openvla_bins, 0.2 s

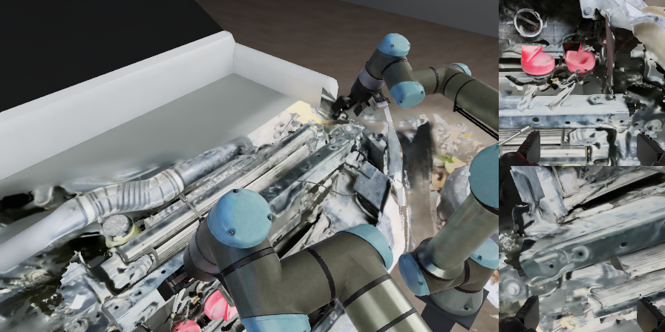R 316 -166 1299, -24 50 83, -88 24 -40, 88. L -113 208 740, -34 47 81, -71 44 -55, 87. Camera 993, 0 -78 -63

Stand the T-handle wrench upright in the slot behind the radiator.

123 125 136 126 132 131 255 128 128 128 128 128 128 254
